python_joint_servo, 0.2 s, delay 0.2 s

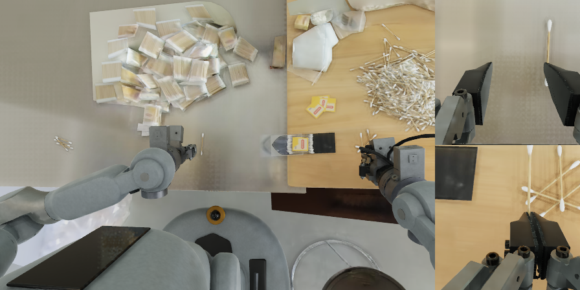R joints -150 15 73 113 77 -19 9, 311 -456 49, 48 4 -88, 9 -100 0, 4. L joints 39 -61 40 -114 -95 21 -86, 347 51 10, 40 1 -92, 1 -100 -1, 45. Camera 156 -196 850, 22 17 -96, 4 -99 -17
right.servo_j([-2.617, 0.258, 1.276, 1.971, 1.351, -0.324, 0.154])
right.gripper.move(0.004)
left.servo_j([0.676, -1.063, 0.696, -1.986, -1.662, 0.360, -1.506])
left.gripper.move(0.045)

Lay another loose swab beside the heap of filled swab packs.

right.servo_j([-2.586, 0.139, 1.235, 2.098, 1.525, -0.355, 0.387])
right.gripper.move(0.001)
left.servo_j([0.686, -0.857, 0.659, -2.114, -1.711, 0.364, -1.430])
left.gripper.move(0.062)
